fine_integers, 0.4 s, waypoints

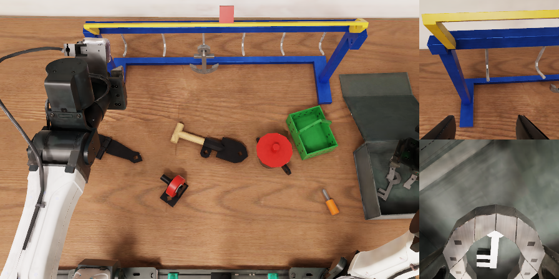R 260 -448 69, 0 0 -100, -49 -87 0, 66. L 404 232 291, 86 -4 -51, -4 -100 1, 45. Camera 42 35 898, 34 -1 -94, 0 -100 0
26043,-44769,6861,-30408,7876,-74,6619,40374,23183,29057,27040,-470,15485,4542

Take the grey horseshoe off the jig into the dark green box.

25768,-44566,6575,-30390,7800,59,2568,40381,23186,29051,27040,-468,15487,4596
